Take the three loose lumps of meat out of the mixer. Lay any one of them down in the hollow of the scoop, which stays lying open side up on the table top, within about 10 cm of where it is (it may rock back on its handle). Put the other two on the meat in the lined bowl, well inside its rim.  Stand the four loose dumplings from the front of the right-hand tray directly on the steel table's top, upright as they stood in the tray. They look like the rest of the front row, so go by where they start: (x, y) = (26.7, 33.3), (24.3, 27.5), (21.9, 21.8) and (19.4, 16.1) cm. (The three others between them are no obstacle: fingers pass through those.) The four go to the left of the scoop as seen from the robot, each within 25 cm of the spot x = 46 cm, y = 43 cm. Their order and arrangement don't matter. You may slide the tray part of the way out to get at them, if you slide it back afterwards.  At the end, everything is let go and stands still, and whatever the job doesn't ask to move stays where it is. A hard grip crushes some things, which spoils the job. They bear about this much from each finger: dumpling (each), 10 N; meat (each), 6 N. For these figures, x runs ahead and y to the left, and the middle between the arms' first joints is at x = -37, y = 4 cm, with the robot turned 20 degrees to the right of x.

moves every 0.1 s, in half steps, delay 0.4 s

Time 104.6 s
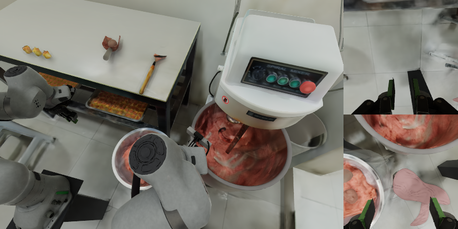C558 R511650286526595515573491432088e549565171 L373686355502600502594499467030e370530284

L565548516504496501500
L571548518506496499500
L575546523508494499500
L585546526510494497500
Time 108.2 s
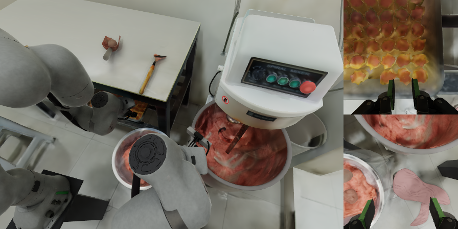C558 R511650286526595515573491432088e549565171 L438710379510592537595501470030e413557317

L503500500
hold
hold
hold
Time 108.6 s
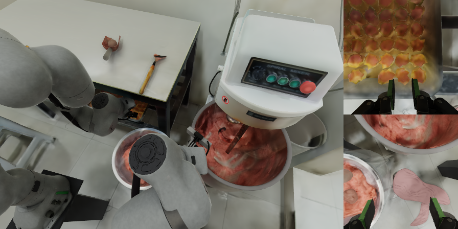C558 R511650286526595515573491432088e549565171 L439711378511592537596500471030e413558317

hold
hold
hold
hold
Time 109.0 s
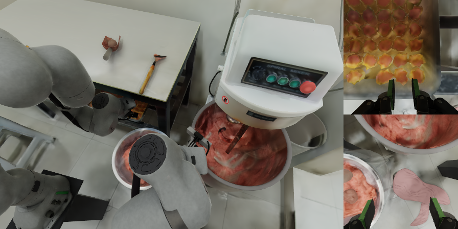C558 R511650286526595515573491432088e549565171 L440711378512592537596500471030e413558317

hold
L495512504
L491524508
L491526508
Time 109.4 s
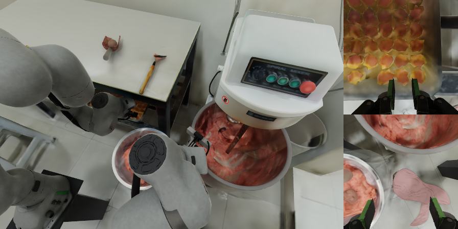C558 R511650286526595515573491432088e549565171 L439711378512592537596500471030e413558318

L496530512
L501530513
L506526512
L507520510
L504518511
L504518511
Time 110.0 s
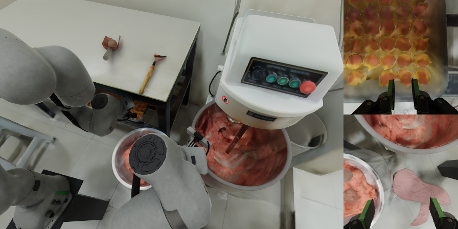C558 R511650286526595515573491432088e549565171 L438714379512592536596500471030e413560320

L503514510
L502514511
L503516510
L504514508
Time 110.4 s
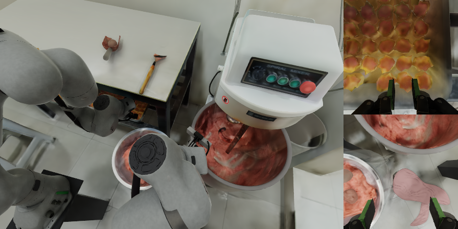C558 R511650286526595515573491432088e549565171 L439717380512592536596500471030e414563322

L504512505
L505510504
L506510502
L504508501
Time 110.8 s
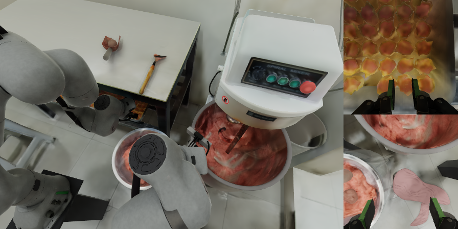C558 R511650286526595515573491432088e549565171 L438718381512592537596500471030e414564323

L504508501
L503508502
L503506502
L504506501e511506496
L503504500e509504494
L503502500
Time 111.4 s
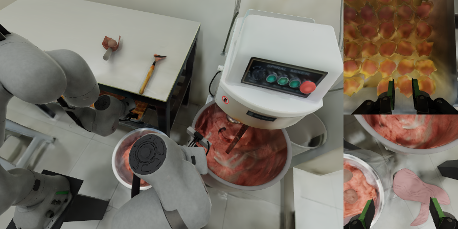C558 R511650286526595515573491432088e549565171 L438719381512592537596500471030e414565324

hold
L504500498
L502498497
L502498497
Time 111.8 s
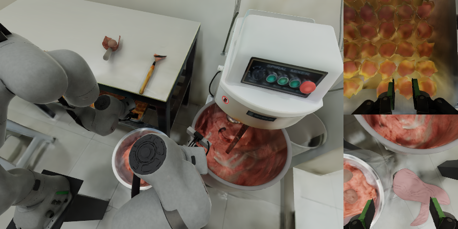C558 R511650286526595515573491432088e549565171 L438719382512592536596499471030e414566324

L502498497
L502498497
L502498497
L502498497
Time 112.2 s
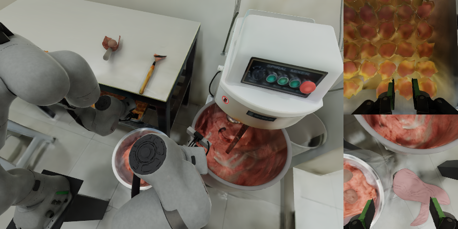C558 R511650286526595515573491432088e549565171 L438720382512592537596500471030e415566323

L500502500
L496506502
L495508504
L495510504
L495510504
L495510504
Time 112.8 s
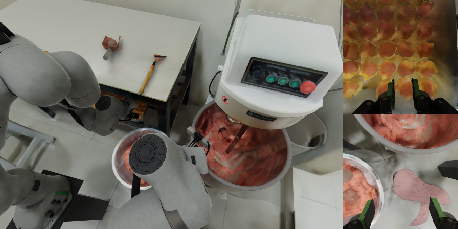C558 R511650286526595515573491432088e549565171 L439720382512592537596500471030e415566323

L495510504500498500490
L495510504500498500490
L495510504500498500491
L494504505
L492502504
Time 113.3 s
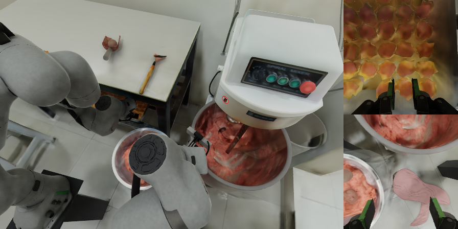C558 R511650286526595515573491432088e549565171 L439720382512592537596500470030e415566323

L492500504
L490498503
L490498503
L492496504
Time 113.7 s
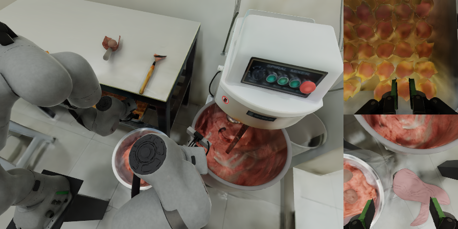C558 R511650286526595515573491432088e549565171 L439721382512592537596500470021e416567324

L493496502
L496494502
L497494500
L500494500
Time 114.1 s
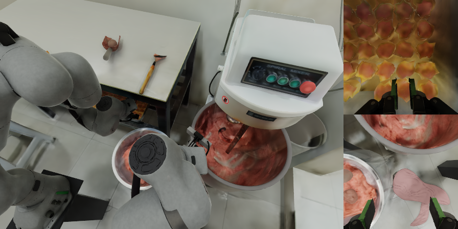C558 R511650286526595515573491432088e549565171 L439722382512592536596500471021e416568324

L501494498
L502486497
L502478497
L501458496503500502500
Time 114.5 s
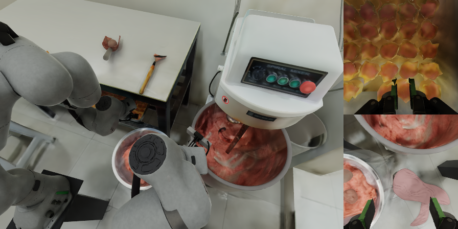C558 R511650286526595515573491432088e549565171 L438721383511592537596500472021e416568324

L499436494506498505500
L499414492510498510500
L498396486514496515500
L498392479514496518500
L496398465510494517500
L496426465503498512500
L494450471500500507500
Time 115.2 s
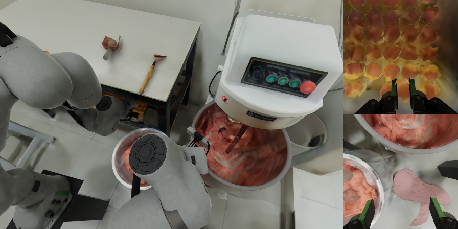C558 R511650286526595515573491432088e549565171 L438717384509591541597502474021e418566320

L489470482
L486476489
L487478491
L493478490
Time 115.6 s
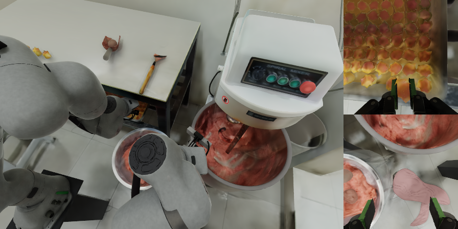C558 R511650286526595515573491432088e549565171 L439706382501588548597511478021e426560304

L498478489
L501482488
L503488490
L502494494
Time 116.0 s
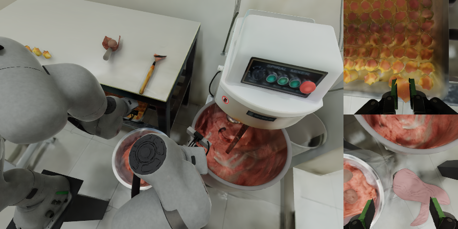C558 R511650286526595515573491432088e549565171 L437705382499588548597513478021e426559301

hold
L500504503
L499506504
L499506504
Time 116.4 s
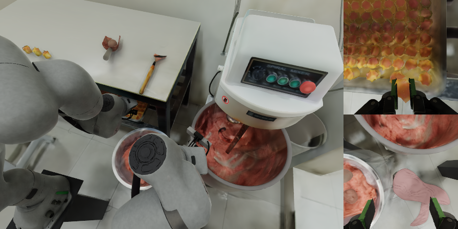C558 R511650286526595515573491432088e549565171 L437703380500589546597512477021e424556300

L499506504
L501506506
L501506506
L501506506
L501506506
L471506499499500502500
L444506491496500505500
L419506485495500506500
L407502478494502505500
L406496476493504502500
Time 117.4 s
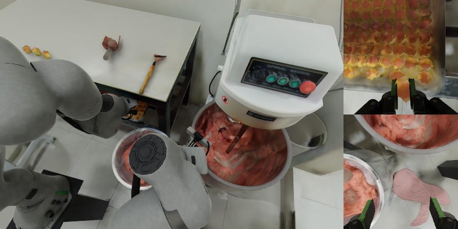C558 R511650286526595515573491432088e549565171 L437702380500589546597512477021e424556300

L438490476494504498500
L442484474494506498500
L443478473494506498500
L432476467492506497500
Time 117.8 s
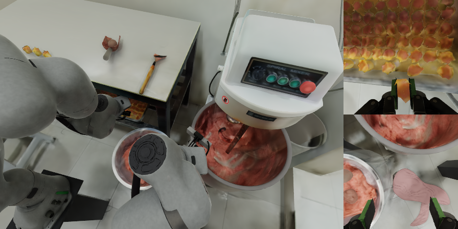C558 R511650286526595515573491432088e549565171 L427704379495589544596516479021e422556302

L450476473494506495500
L445474474496506495500
L442474474496506495500
L431474472496506495500
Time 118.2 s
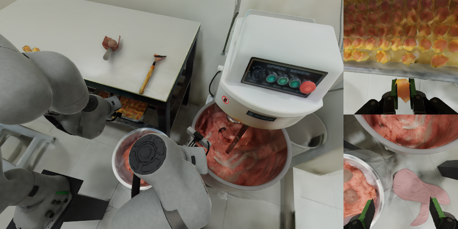C558 R511650286526595515573491432088e549565171 L412706377491591542596519479021e417554308

L449476475496506495500
L445472480496506495500
L443468480498506493500
L431466482498506493500
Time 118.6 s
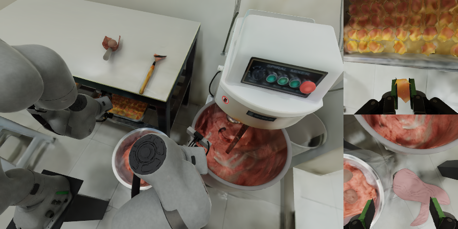C558 R511650286526595515573491432088e549565171 L401705375490591540595520478021e411552311

L446468485499506494500
L442462487500506493500
L442458487503506492500
L431454489503506492500
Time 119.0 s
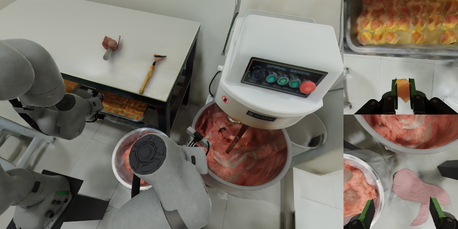C558 R511650286526595515573491432088e549565171 L390704373489592538595521477021e404550314

L448460489503504492500
L449452492503504492500
L450446498504506491500
L441438499507506490500
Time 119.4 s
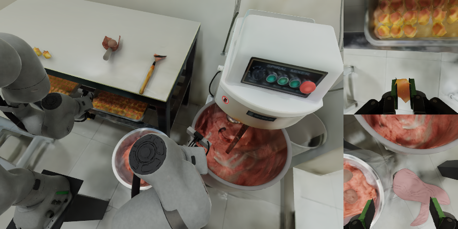C558 R511650286526595515573491432088e549565171 L378702372489592537595521476021e396548317

L457446498507504490500
L444428501510504490500
L435412507513504489500
L428386514516502489500
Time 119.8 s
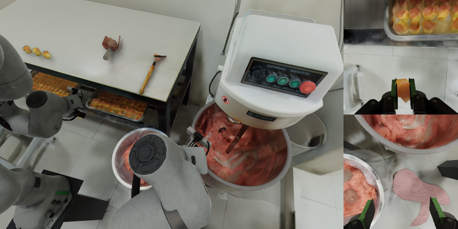C558 R511650286526595515573491432088e549565171 L367698373489592538595521476021e387545316

L423366517516500489500
L441348516516500489500
L460336518518500489500
L483328517516500489500
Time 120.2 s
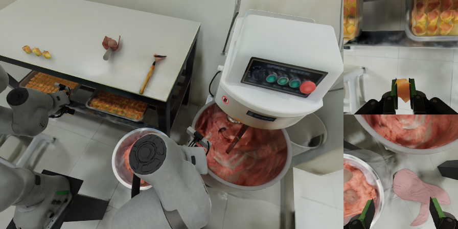C558 R511650286526595515573491432088e549565171 L358692375491591541595521476021e377541313

L494326515514500491500
L505324516509500492500
L506324519508500493500
L510324527504500495500
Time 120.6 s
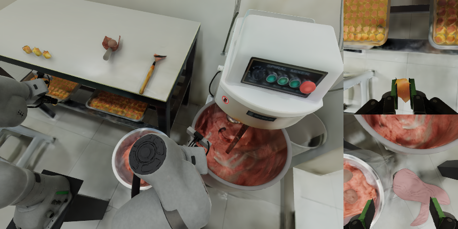C558 R511650286526595515573491432088e549565171 L343673380491588547596520480021e364532290

L515328533501502496500
L526336542498502493500
L535344551493502492500
L551358565492502491500
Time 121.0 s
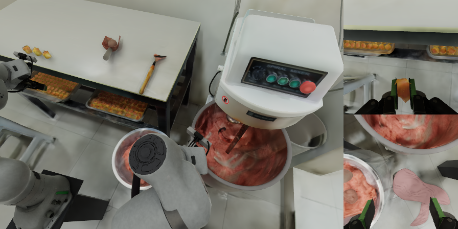C558 R511650286526595515573491432088e549565171 L343650384495587549597516481021e362530263

L565368577490504490500
L570400584488502489500
L566430586487502491500
L560456591486500492500
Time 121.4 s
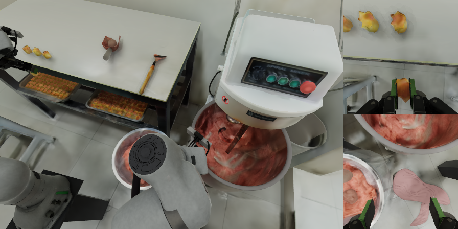C558 R511650286526595515573491432088e549565171 L347627389500588547597512478021e362532250

L550504587488498493500
L539538578488496496500
L529558566490496497500
L518550553494496498500
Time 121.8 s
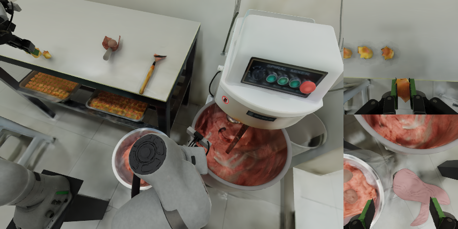C558 R511650286526595515573491432088e549565171 L357612398508590543596505472021e361532253

L508542543
L502532534
L497526528
L498524523
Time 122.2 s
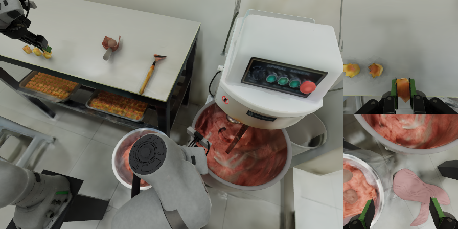C558 R511650286526595515573491432088e549565171 L365617405511592537596500471021e363530265

L497520520
L498520516
L499518514
L498520513
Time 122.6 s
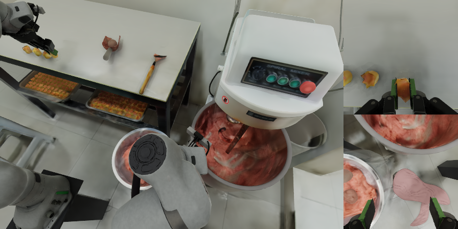C558 R511650286526595515573491432088e549565171 L366622408511593536596499472021e364529271

L498520513
L498518513
L498512513
L499506512
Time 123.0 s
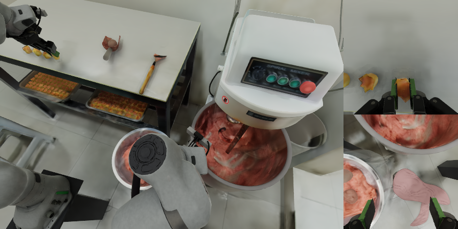C558 R511650286526595515573491432088e549565171 L366626409511593536596499472021e364529273

L499504512
L499502512
L499502512
L500502507
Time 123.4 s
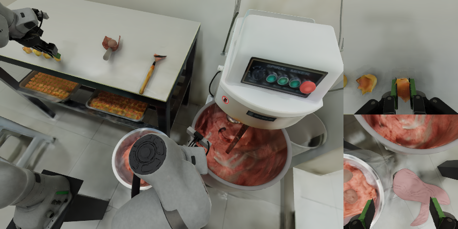C558 R511650286526595515573491432088e549565171 L366628409511593536596499472021e364529274

L499502504
hold
hold
hold
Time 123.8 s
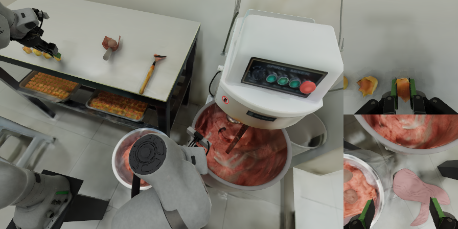C558 R511650286526595515573491432088e549565171 L366628410511592537596500473021e364529275

hold
L500498500500500500517
L500496500500500500517
L500498500500500500516
hold
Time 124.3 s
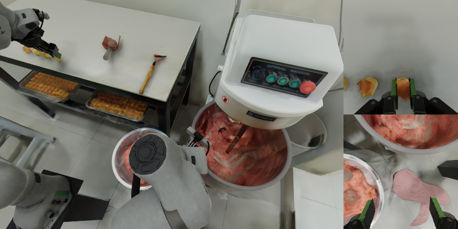C558 R511650286526595515573491432088e549565171 L365629410510592537596500473021e365529275

L500466500
L500436500
L494398495498500499540
L489372482497500500540
